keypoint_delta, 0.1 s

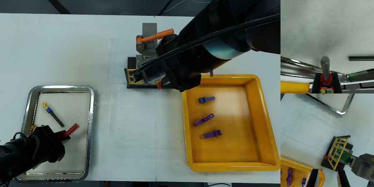R 61 346 157, -37 93 3, -42 -19 89, 31. L -262 557 10, 37 86 35, -69 0 72, 16. Camera 612, 1 96 29, 100 -1 0

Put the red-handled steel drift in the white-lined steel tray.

R500500500502501496498500504 L499512500511501488489501511
